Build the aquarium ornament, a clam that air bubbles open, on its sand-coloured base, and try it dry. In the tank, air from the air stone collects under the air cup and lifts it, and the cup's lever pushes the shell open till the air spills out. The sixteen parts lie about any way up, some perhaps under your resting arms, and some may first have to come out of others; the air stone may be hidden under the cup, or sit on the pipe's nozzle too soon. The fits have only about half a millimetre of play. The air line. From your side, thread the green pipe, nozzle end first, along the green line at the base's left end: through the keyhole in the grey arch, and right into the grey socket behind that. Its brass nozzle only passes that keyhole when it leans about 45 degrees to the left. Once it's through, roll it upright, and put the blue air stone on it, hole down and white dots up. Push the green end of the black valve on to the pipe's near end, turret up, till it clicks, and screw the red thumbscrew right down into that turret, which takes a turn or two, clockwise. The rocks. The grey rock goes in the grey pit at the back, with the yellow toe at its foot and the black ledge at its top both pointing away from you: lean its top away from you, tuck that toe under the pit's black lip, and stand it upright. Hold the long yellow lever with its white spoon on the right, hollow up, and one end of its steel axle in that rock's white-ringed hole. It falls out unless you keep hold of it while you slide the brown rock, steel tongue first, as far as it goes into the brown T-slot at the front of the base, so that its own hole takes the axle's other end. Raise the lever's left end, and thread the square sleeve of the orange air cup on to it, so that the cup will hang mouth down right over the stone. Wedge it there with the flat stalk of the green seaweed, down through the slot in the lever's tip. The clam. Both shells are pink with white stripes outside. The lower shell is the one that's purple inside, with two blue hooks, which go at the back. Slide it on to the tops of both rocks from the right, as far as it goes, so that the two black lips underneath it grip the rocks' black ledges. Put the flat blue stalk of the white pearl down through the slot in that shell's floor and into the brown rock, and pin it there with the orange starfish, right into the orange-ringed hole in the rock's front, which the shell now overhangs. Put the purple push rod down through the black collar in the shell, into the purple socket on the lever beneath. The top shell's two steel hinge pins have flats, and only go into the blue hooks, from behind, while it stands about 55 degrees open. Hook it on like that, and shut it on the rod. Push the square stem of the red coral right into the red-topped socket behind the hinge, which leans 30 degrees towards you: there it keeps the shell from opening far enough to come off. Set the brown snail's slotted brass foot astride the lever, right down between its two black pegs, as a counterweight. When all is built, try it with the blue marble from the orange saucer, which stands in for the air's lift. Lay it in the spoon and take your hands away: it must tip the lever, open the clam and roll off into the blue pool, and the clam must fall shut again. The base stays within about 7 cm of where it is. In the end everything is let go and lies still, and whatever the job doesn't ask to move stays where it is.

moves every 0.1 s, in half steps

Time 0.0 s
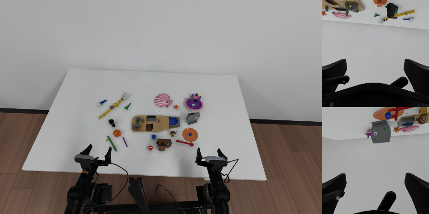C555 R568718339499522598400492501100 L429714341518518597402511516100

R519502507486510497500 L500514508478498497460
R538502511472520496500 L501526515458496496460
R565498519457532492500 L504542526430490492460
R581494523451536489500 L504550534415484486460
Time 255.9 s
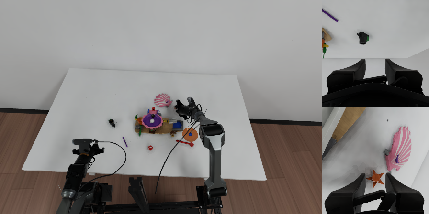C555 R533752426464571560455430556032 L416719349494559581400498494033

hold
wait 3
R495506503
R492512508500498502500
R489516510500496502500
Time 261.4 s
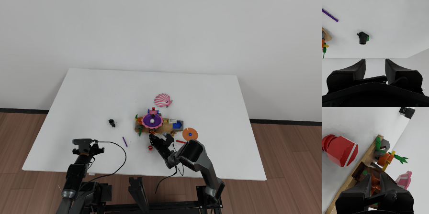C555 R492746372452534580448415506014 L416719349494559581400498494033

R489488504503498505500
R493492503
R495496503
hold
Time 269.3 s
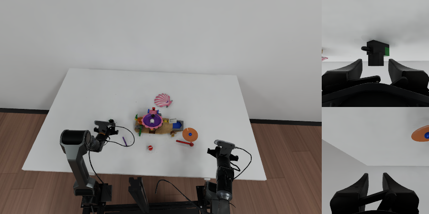C555 R586719344528557577405506530023 L426750393511550586401500513045

hold
hold
hold
hold
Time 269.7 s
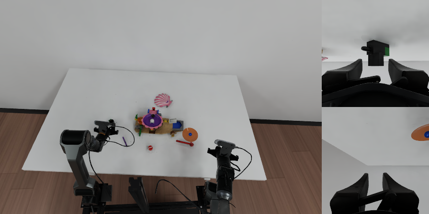C555 R586719344527557577405505530023 L426750393511550586401500513045

hold
L500504508
L501508515
L500510516
L502506511
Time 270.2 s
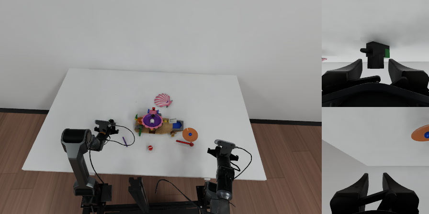C555 R586719344527558577405505530023 L426751395511550586401500513045

L502504511
L501504513500498500500
L502508517
L501508515
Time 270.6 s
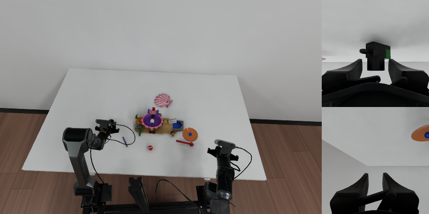C555 R586719344527558577405505530023 L427752397511550586401500512045

L500506508
L500504502
L500504500500500500492
L500502500500500500492
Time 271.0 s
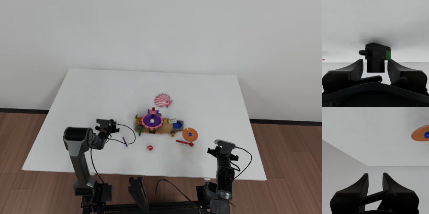C555 R586719344527558577405505530023 L427753398510550586401500512040

L500500500500500500485
L500498500500500500485
L500498500500500500485
L500498500500500500485
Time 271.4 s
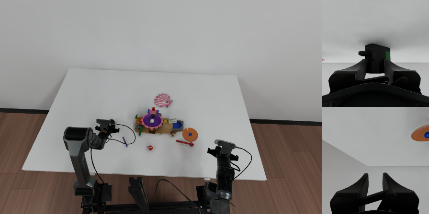C555 R586719344527558577405505530023 L427753398510550586401500512030

L500500500500500500492
L500500500500500500492
L500498500500500500492
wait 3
L507470496502502500490
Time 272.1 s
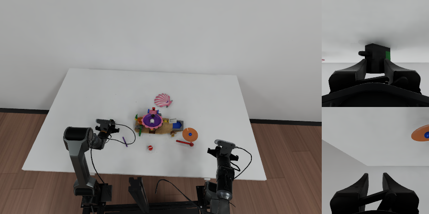C555 R586719344527558577405505530023 L427752398510550586401500512030

L514438491502504500490
L547422468508518502490
L575428444512532503490
L605452422512546503490
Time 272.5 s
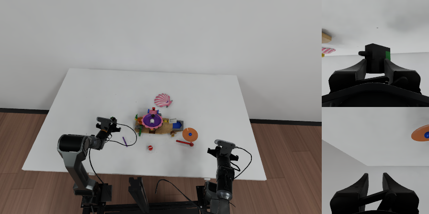C555 R586719344527558577405505530023 L434740394519546587403497522030

L619466413512554503490
L626486409508558502490
L629502407504558501490
L622524410496556499490
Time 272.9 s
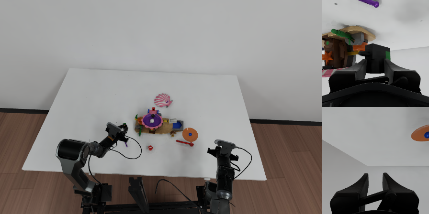C555 R586719344527558577405505530023 L454738380544544578414494552030

L615536412492556500490
L596550426488548499490
L582560433484542500490
L556562456486528499490
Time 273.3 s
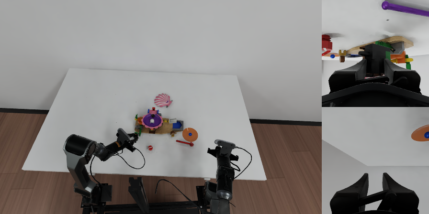C555 R586719344527558577405505530023 L469746368562549561431497572030

L537558476490518498490
L520534492497510497490
L513512497502506499490
L509500498
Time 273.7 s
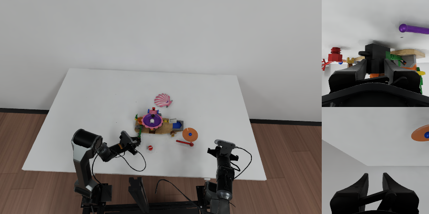C555 R586719344527558577405505530023 L472752366565550557434500575030

L507500497
L504500499
hold
hold
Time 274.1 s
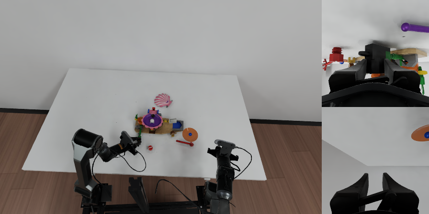C555 R586719344527558577405505530023 L473752366566550557435500576030

hold
hold
hold
L498502501498500500490
L495502503498498501490
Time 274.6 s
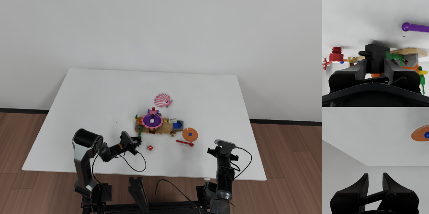C555 R586719344527558577405505530023 L473752366566549557435500576030

L495504505
L495506505
L496504509
L497504514
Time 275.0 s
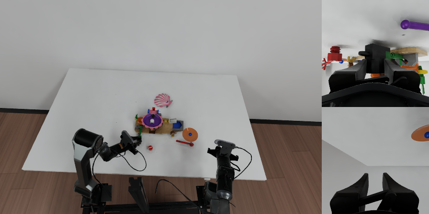C555 R586719344527558577405505530023 L473752367566549557435499576030

L496506516
L495506513
L493502511
L491500510
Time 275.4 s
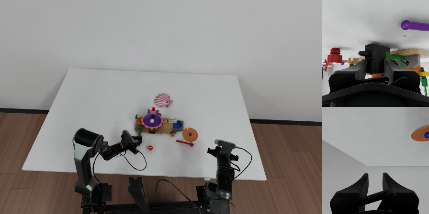C555 R586719344527558577405505530023 L474753368566550555436499577030

L491500510
L491500510
L491500510
L491500510
L493498511
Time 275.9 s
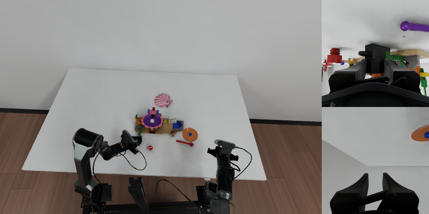C555 R586719344527558577405505530023 L474753368566551555436500577030

L494498509
L496498507
L497498505
L497498505
L497498503
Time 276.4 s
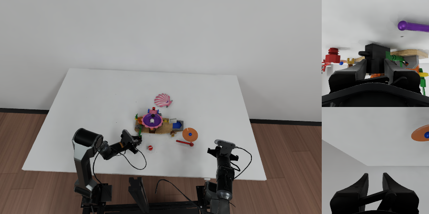C555 R586719344527558577405505530023 L473753368566551555436500577030

L497498503
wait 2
L499498496
L498496489
L500496484
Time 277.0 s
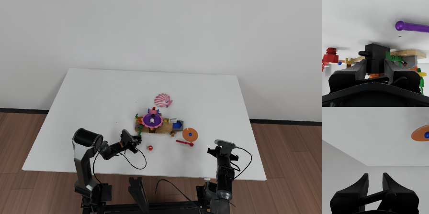C555 R586719344527558577405505530023 L473752369565551557434500575030

L501496480500504500490
L504498476500506500490
L508500475500508500490
L508500475500508500490
L508500475500508500490
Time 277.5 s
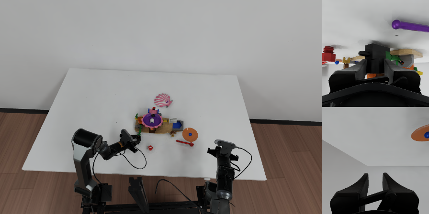C555 R586719344527558577405505530023 L472752369564550558433500574030

L508500475500508500490
L509500480500508500490
L508502483500508502490
L507502487500506502490
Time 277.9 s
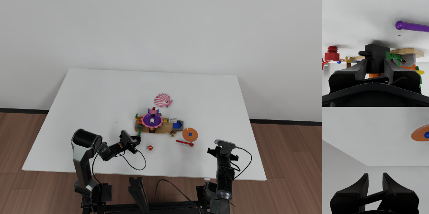C555 R586719344527558577405505530023 L472752368565550557434500575030

L506502493
L503502497
L503502497
L503502497
L500502498
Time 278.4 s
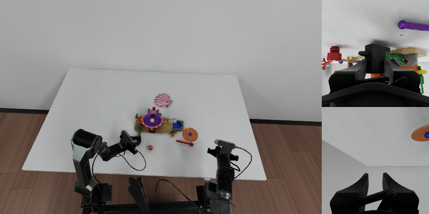C555 R586719344527558577405505530023 L472751367565550557435500576030

hold
hold
hold
hold
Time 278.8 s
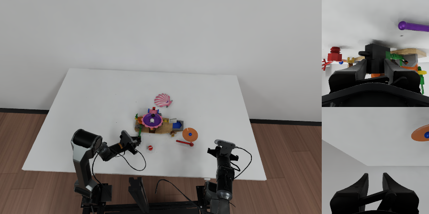C555 R586719344527558577405505530023 L472752367565551556435500576030

hold
L500502502
L497504503498500500490
L499506506
L500508508
L498506516
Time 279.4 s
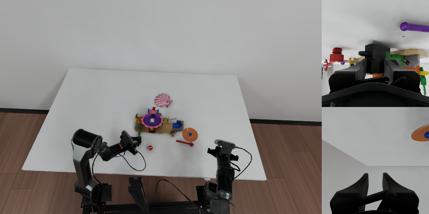C555 R586719344527558577405505530023 L473752367566551555436500577030

L499504522
L498502526
L499504522
L498504516
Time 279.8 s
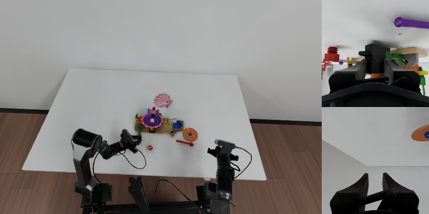C555 R586719344527558577405505530023 L473752369566551555436499577030

L498506510
L496504509
L498504510
L498504510
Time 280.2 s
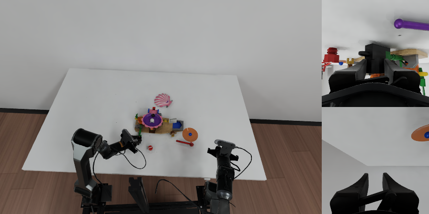C555 R586719344527558577405505530023 L473753369566551555436500577030

L498502508
L498500508
L498500508
L498500508
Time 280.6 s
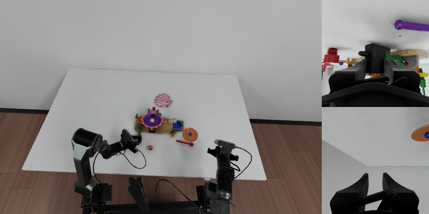C555 R586719344527558577405505530023 L473753369566551555436500577030

L498498501
L497496495
L496496489502500500490
L498496483
L497496485
L497496487
L498496489
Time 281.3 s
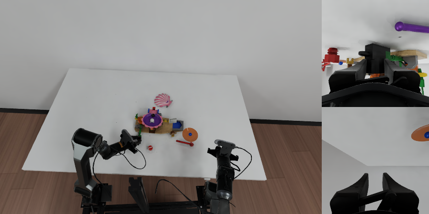C555 R586719344527558577405505530023 L473753368566551555436501577030

L499496487
L501496488
L501496488
L500496492
L501496494
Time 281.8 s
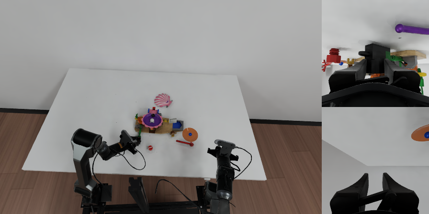C555 R586719344527558577405505530023 L472753367566551555435500576030

L503496497
L502498499
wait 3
L500498500
L500496498
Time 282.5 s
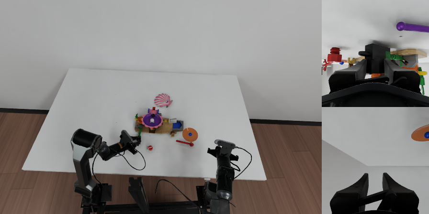C555 R586719344527558577405505530023 L472752367566551556436500577030

L500500502
L499504506
L497506512
L498504518
L501504521
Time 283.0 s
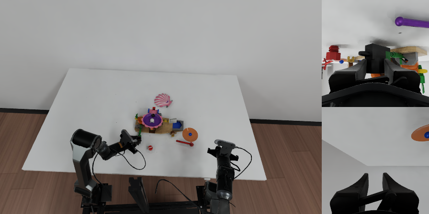C555 R586719344527558577405505530023 L473751368566550556436499577030

L500506518
L497510512
L496508509
L495506511
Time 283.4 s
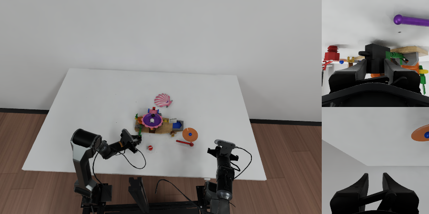C555 R586719344527558577405505530023 L473751369567550555437499578030

L496506509
L496506509
L496504509
L496502509
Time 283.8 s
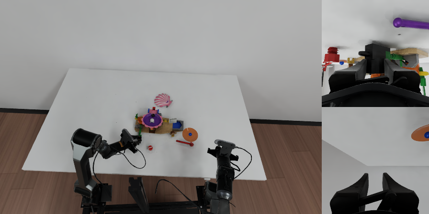C555 R586719344527558577405505530023 L473752369567551554437500578030

L498500508
L498498508
L498498508
L498498508
L499496506
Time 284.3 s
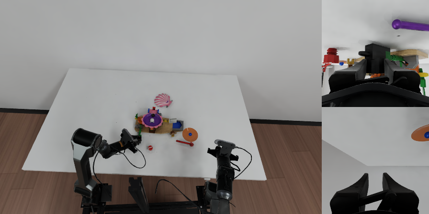C555 R586719344527558577405505530023 L473753369567552554437500578030

L499496504
L499496504
L499496504
L497498497
L494498490
L491500488
L493500488
L496502491
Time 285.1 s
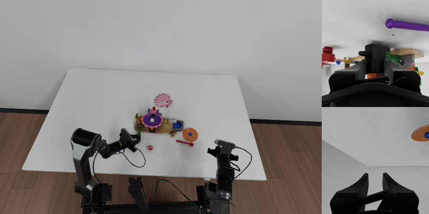C555 R586719344527558577405505530023 L472752370566550556435500576030

L503504488
L503504495
L504504499
L505504497
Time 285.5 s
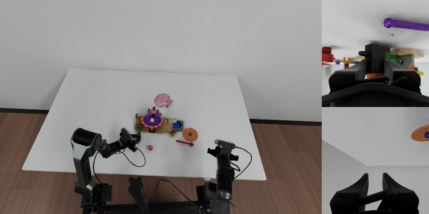C555 R586719344527558577405505530023 L472752371566550556435500576030

L504502493
L503502488
L503502488
L503502488
L503502488
L502502490
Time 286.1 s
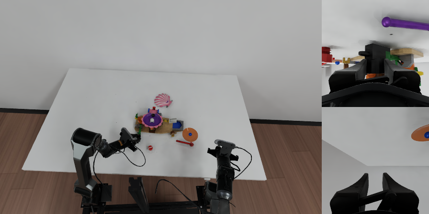C555 R586719344527558577405505530023 L472752372566550556435499576030

L502502490
L502502490
L502502492
L502502492
L502502492
L501502494
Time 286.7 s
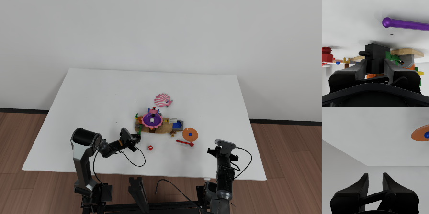C555 R586719344527558577405505530023 L472752371566551556436499577030

L501502494
L501502496
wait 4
L501500506
L501500513
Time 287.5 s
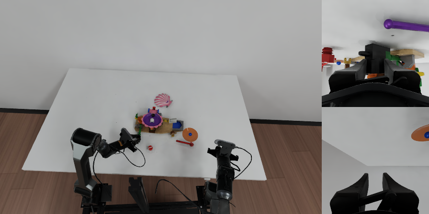C555 R586719344527558577405505530023 L472752371566551555436500577030

L503500515
L503500521
L502500525
L502500525
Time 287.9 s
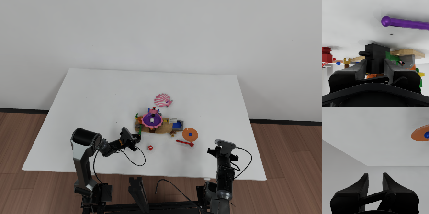C555 R586719344527558577405505530023 L472753372566551554436500577030

L501500521
L502500517
L501500515
L501500513
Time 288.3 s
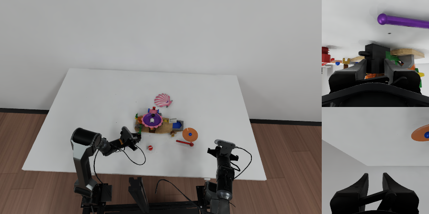C555 R586719344527558577405505530023 L472753373566551555436500577030

L501500513
L500500508
L501500506
L501498506
L499498504
L501500504
L501500504
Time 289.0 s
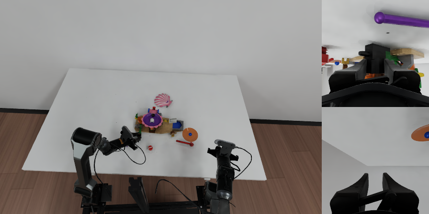C555 R586719344527558577405505530023 L472753374566551555436500577030

L501498504500500498514
L501498504500500498509
L500500502500500500505
L499502494
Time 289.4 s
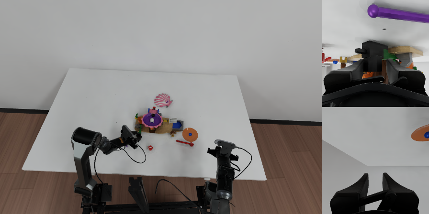C555 R586719344527558577405505530023 L473752375567550555436500577039

L498504491
L498504491
L497504493
L497504493
L497504493
L499502496
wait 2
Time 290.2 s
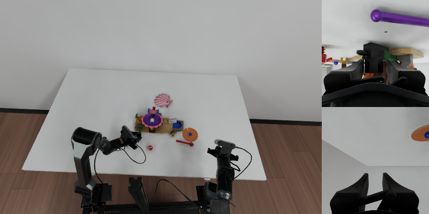C555 R586719344527558577405505530023 L472753375566551555436500577039

hold
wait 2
L481482483502502500500
L463468467503502503500
L479458466522516528500
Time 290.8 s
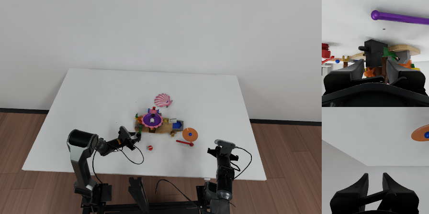C555 R586719344527558577405505530023 L470750372566551555436499577039

L506454477541530553500
L526462488552544578500
L533472491553548589500
L535476498548552593500
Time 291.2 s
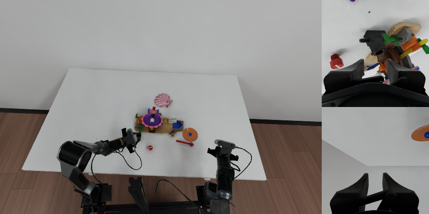C555 R586719344527558577405505530023 L473743368557562554468456584039

L535476498543554596500
L539482493532562598500
L543488483519568601500
L545496474501572593500
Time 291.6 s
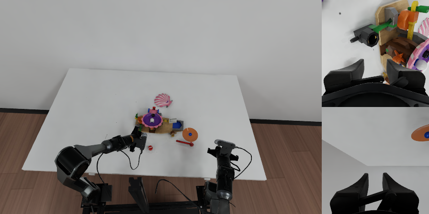C555 R586719344527558577405505530023 L479741367537579550528440575039

L532500477495554565500
L537512466482562566500
L544518455468570564500
L552518446457584570500
